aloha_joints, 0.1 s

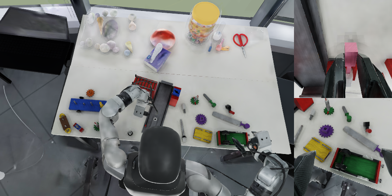R joints 40 -61 -74 -9 42 43 73, 166 -360 185, 73 31 -61, 38 -92 -1, 86. L joints -86 36 -76 32 49 -55 -46, 345 65 29, 25 -6 -97, 25 97 1, 14. Camera -41 37 993, 39 2 -92, 9 -100 2
[-1.499, 0.622, -1.332, 0.561, 0.856, -0.967, -0.809, 0.16, 0.703, -1.072, -1.287, -0.162, 0.734, 0.753, 1.269, 1.00]

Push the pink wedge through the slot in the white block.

[-1.522, 0.578, -1.343, 0.644, 0.898, -0.989, -0.751, 0.00, 0.703, -1.072, -1.287, -0.162, 0.734, 0.753, 1.269, 1.00]
